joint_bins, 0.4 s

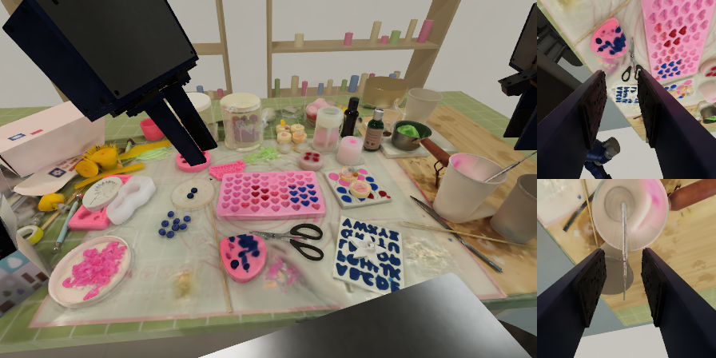R joints 69 55 -47 -73 130 118 -38, 310 -495 183, -10 -17 -98, 84 -54 0, 29. L joints -44 100 -3 -40 -147 104 -128, 386 3 208, -21 -36 -91, 86 -50 0, 25. Torso joints 369. Base. Head -16 42. Camera 112 -15 385, 71 -20 -67, -28 -96 -1

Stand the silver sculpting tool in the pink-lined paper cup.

125 138 132 145 130 137 124 90 128 128 128 128 128 128 128 77 128 128 128 128 128 128
